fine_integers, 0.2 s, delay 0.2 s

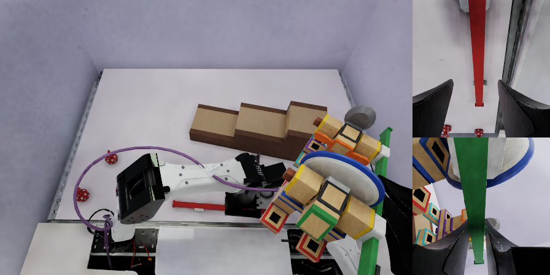R 6 -208 488, 63 76 14, 20 -33 92, 18. L 105 -25 68, 0 -2 -100, -100 8 0, 58. Camera -110 32 836, 51 2 -86, 1 -100 -2
585,-20821,48837,9746,16537,21717,1796,10464,-2490,6848,21232,-22932,296,5803

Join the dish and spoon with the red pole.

590,-20820,48834,9748,16538,21716,0,10283,-1602,5803,21448,-23157,-304,5746
